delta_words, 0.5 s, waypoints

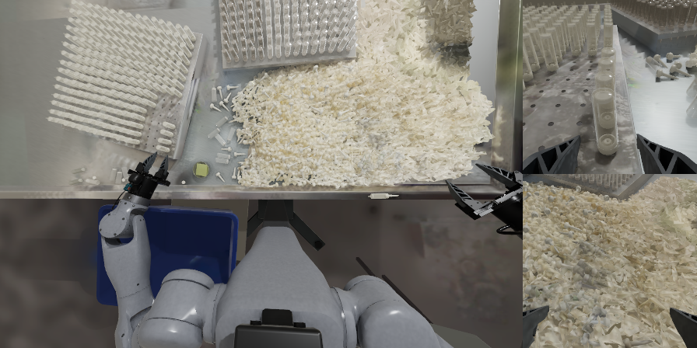R 498 513 -28, -41 59 69, 85 -2 52, 82. L -407 628 28, 24 41 88, 96 0 -26, 40. Camera 713, -7 100 -5, 100 7 0

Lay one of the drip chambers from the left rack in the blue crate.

L right 5 down 8 away 19 tipaway 0 close 40
